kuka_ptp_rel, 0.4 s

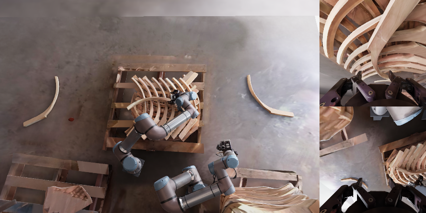R joints 44 -126 112 -94 -71 -41, 372 -372 619, 44 2 -90, 3 100 3, 87. L joints 59 -46 65 -81 -55 -131, 708 207 326, -2 70 -72, -100 -3 1, 88. Camera -1 -15 2353, 28 13 -95, 35 -94 -3

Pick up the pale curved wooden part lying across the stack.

L: PTP_REL {A1 0.57, A2 0.52, A3 2.38, A4 -3.41, A5 0.22, A6 0.58}
